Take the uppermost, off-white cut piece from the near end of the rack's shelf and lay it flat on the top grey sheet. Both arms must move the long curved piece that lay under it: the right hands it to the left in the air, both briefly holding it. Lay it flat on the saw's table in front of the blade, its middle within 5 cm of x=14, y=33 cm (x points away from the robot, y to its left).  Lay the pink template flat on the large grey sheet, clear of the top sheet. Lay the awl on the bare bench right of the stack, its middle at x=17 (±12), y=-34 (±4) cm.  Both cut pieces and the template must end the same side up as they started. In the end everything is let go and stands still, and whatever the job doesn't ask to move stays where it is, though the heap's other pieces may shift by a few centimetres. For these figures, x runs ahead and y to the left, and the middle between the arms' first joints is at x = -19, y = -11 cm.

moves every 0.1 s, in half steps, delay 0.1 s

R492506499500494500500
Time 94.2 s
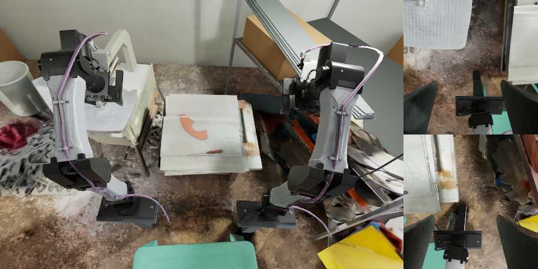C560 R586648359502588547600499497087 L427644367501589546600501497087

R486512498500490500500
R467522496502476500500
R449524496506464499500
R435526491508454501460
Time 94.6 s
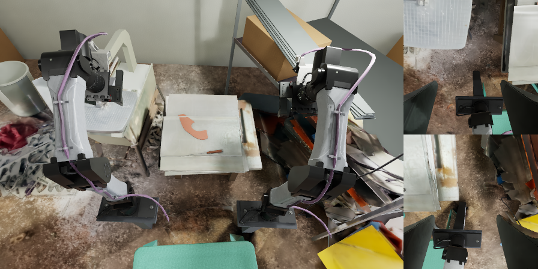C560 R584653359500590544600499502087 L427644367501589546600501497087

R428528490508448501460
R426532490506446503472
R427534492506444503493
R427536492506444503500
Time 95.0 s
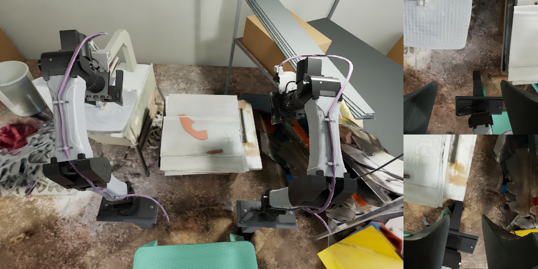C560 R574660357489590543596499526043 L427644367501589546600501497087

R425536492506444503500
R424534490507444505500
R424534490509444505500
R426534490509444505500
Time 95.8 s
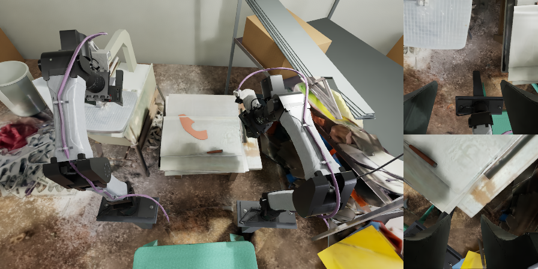C560 R553676355467589531568500573042 L427644367501589546600501497087

R426540490505444506500
R424544490503444506500
R424546488501442506500
R424546488501442506500
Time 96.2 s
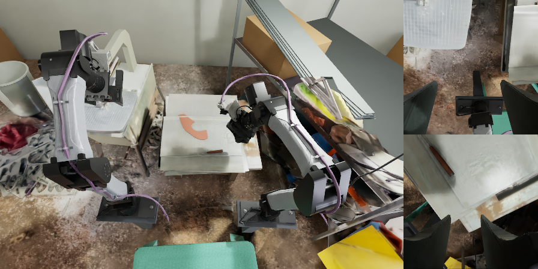C560 R542683354459588522546499589042 L427644367501589546600501497087

R424546488501444506500
R428544488501446506500
R434538489501450506500
R447530490501458506500
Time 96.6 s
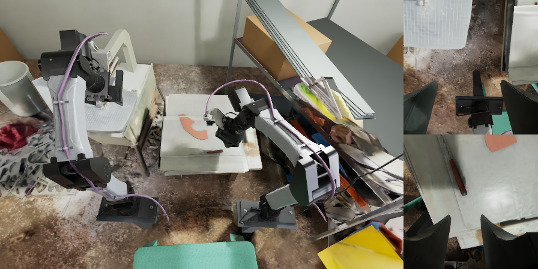C560 R532692354455589510520500598042 L427644367501589546600501497087

R453524491501464508500
R459518492501470508500
R461516492501474506500
R465514492501476506500
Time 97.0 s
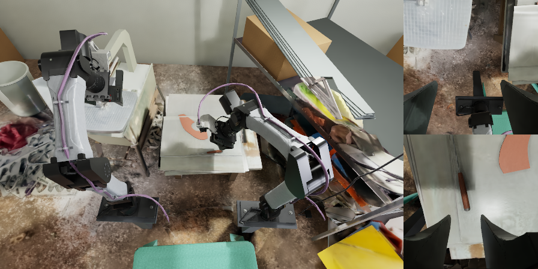C560 R526696353453588502504500600042 L427644367501589546600501497087

R469512493501480506500
R473508497501484508500
R473508495499484506500
R473510493499484506500
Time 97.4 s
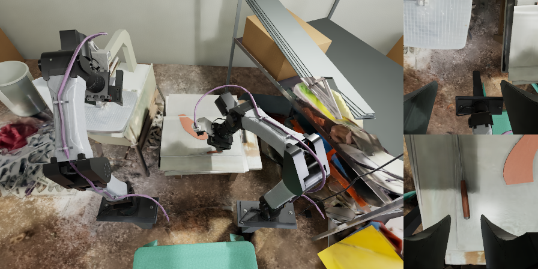C560 R523698353453588499497499600042 L427644367501589546600501497087

R471510493499484506500
R475504497501486506500
R479500496499490506500
R484498498501492508500
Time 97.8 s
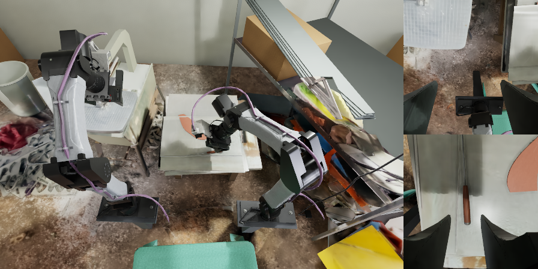C560 R522700352454588496492500600042 L427644367501589546600501497087

R484496500501494508500
R484496498499494506500
R486496498499494506500
R486496498499496506500
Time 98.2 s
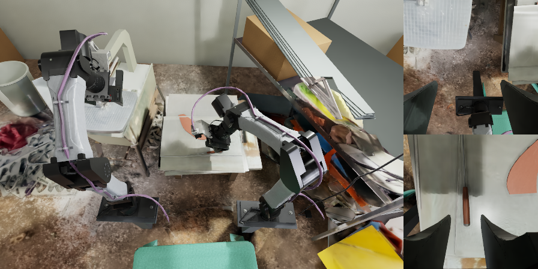C560 R521700352453588496491500600042 L427644367501589546600501497087

R490496501
R492496503
R496496502
R496496504
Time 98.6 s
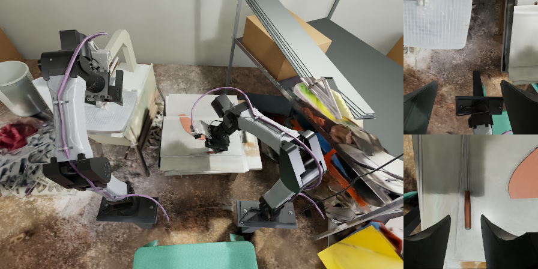C560 R520700352451587494489501599042 L427644367501589546600501497087

R498496504
R498496504
R498496504
R498496504
R498496504
R498496504
R498496504
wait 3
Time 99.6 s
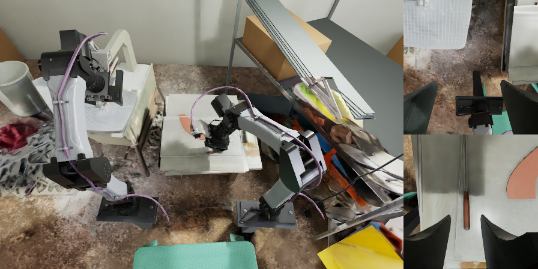C560 R519699352450587495489500599042 L427644367501589546600501497087

hold
R500508500500498500482
R498516498500498500482
R498532498500498500490
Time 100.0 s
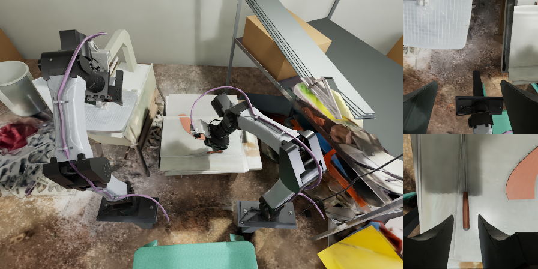C560 R519700353450587495489499599029 L427644367501589546600501497087

R499546492
R508556483493498495500
R513560476489498493500
R513552476491498495500
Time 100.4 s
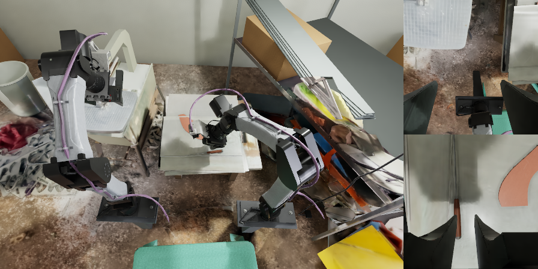C560 R517703355449586498488496599024 L427644367501589546600501497087

R513546476493498495500
R515540476493500495500
R516536478491500495500
R515534476491500493500
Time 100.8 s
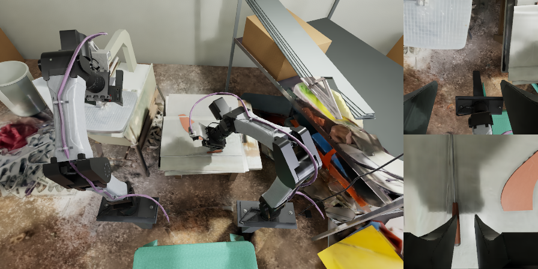C560 R517707356448585498488495599024 L427644367501589546600501497087

R517532474489500493500
R517532472489500493500
R517532472489500493500
R519532472489500493500
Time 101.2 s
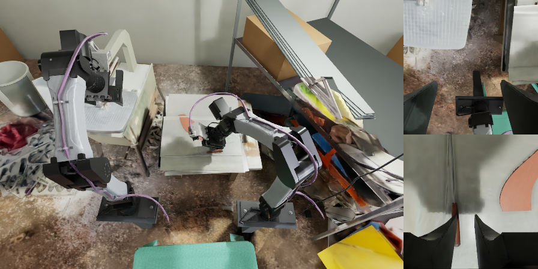C560 R517707356448585498488495599024 L427644367501589546600501497087

R517532474489500493500
R517532474489500493500
R517530474489500493500
R517532474489500493476
R517532474489500493476
R519530476491500491491
R511512489
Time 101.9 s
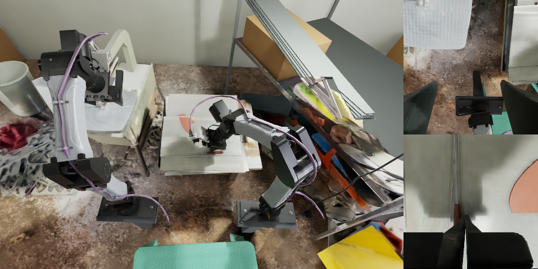C560 R517709354449586495488498599000 L427644367501589546600501497087

R509510491
R511510491
R507504493
R504500498
R500482502
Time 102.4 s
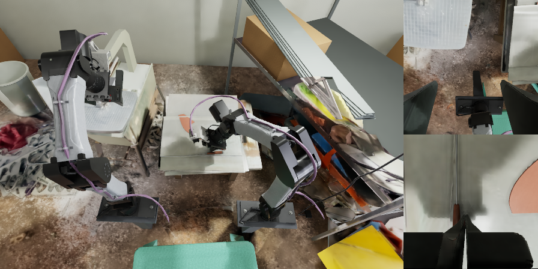C560 R517709354449586495488498599000 L427644367501589546600501497087

R497464506
R493448511
R488434521508500503500
R487444526513500505500
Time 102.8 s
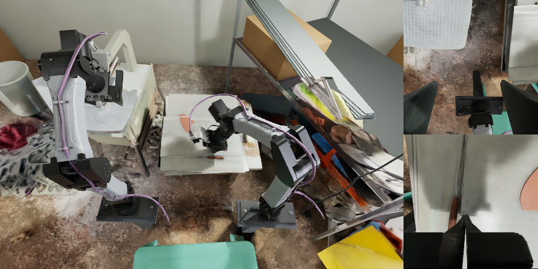C560 R519707351453588489487505599000 L427644367501589546600501497087

R489456525513500507500
R490464521511500505500
R490464521511500505500
R490464521513500507500
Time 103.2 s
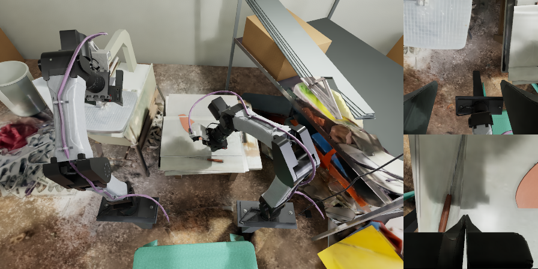C560 R519705351453588489487505599000 L427644367501589546600501497087

R490466521513500507500
R492472517511500505500
R494474515509500505500
R497482508506502503500
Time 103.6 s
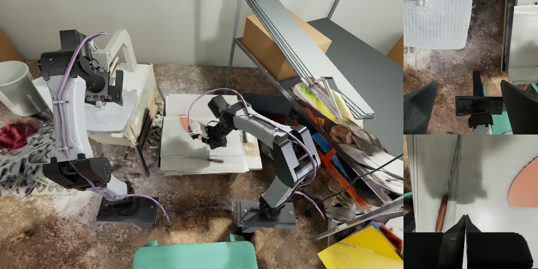C560 R518703353451587492487502599000 L427644367501589546600501497087

R500492502
hold
hold
R502504500
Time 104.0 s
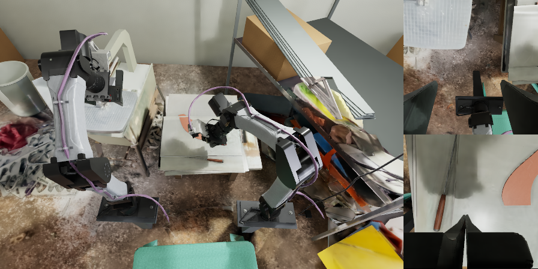C560 R517701354450587494487499599000 L427644367501589546600501497087

hold
R502504498
R502504498
R502504498
R502504498
R502504498
R502504498
R503504492498504498500
R502502486498508498500
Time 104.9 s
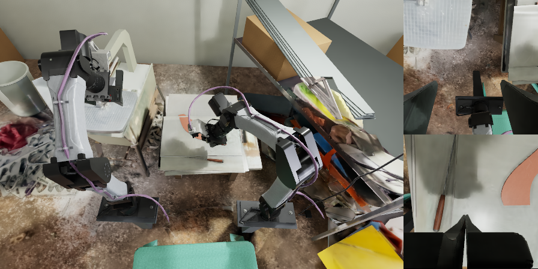C560 R517701354450587495488499599000 L427644367501589546600501497087

R507502471498518498500
R508502461498522498500
R506502461496520498500
R506504467496520496540
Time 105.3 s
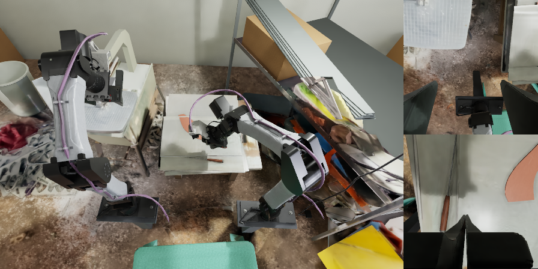C560 R518700351449586500496497600000 L427644367501589546600501497087

R507508471494520497540
R507508471494518497527
R507506473496516496500
R505506475496514496500
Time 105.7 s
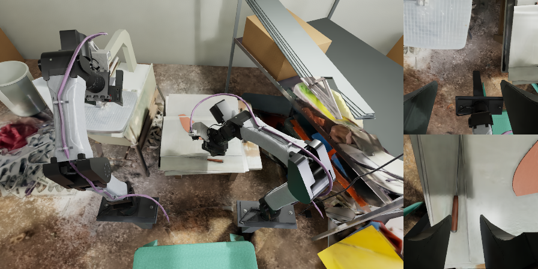C560 R518699348449586504505498600040 L427644367501589546600501497087

R506508477496514496500
R506508477498514496500
R506508481498510496500
R504508485498506496500
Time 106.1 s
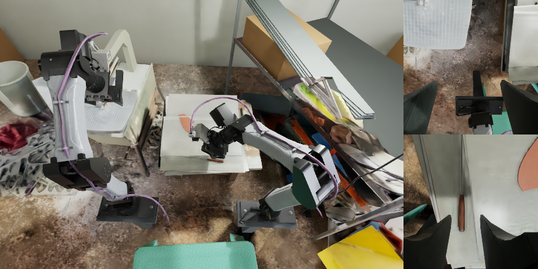C560 R518699345450586508512498599040 L427644367501589546600501497087

R503510492
R503512492
R503510492
R503510492
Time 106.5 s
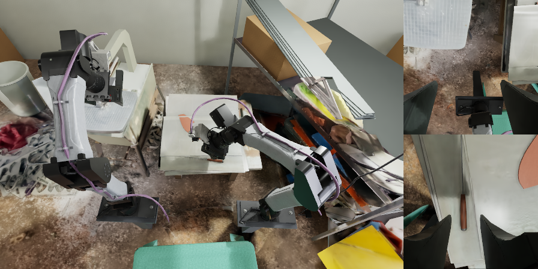C560 R519699344451586509514498599040 L427644367501589546600501497087

R503508492
R502506496
R502502498
hold
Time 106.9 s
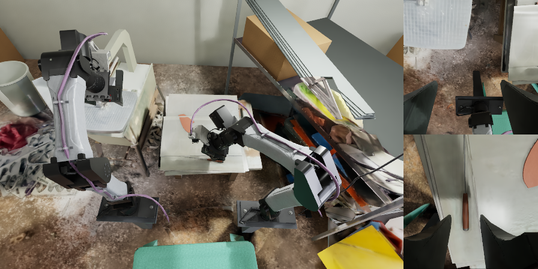C560 R519700343451587508514499599040 L427644367501589546600501497087

hold
R500508498500500500481
R500516498500500500481
R502528496498500500489
